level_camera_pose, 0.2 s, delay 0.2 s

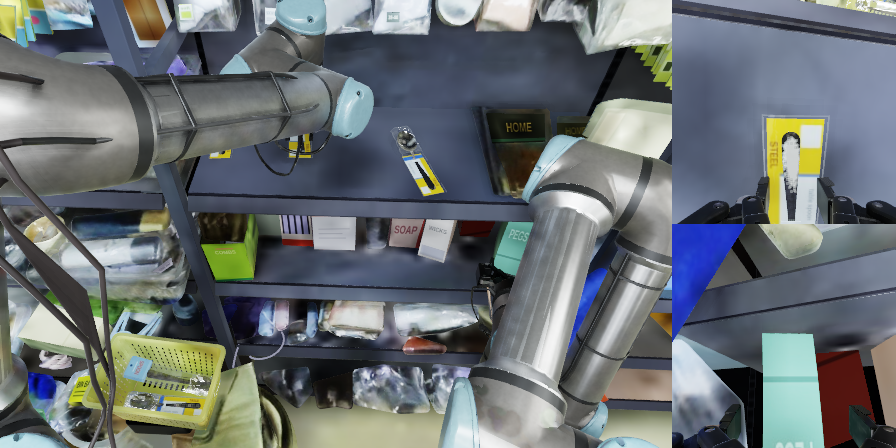R 396 855 637, 31 39 87, -94 0 33, 87. L -74 601 786, -8 95 30, -99 -6 -8, 42. Camera 958, 0 75 67, 100 0 0
R599714409531539587406500533087 L481650447492595530401494492042

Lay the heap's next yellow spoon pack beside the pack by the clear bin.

R599714409531539587406500533088 L452655456493595531400494496003
